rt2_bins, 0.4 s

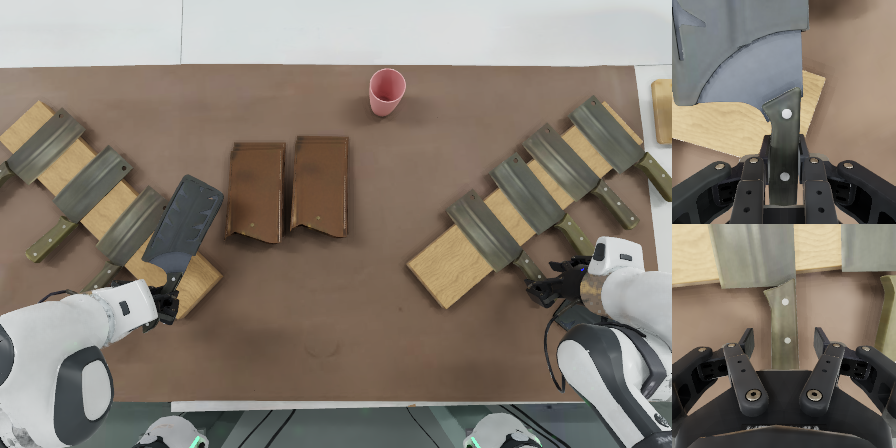R 417 -446 63, 13 8 -99, 54 -84 0, 64. L 387 332 116, 13 -11 -99, -43 -90 4, 24. Camera 436 -8 860, 12 0 -99, -1 -100 0

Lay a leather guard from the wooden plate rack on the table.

0 129 129 122 128 128 128 70 113 163 126 127 127 108 255
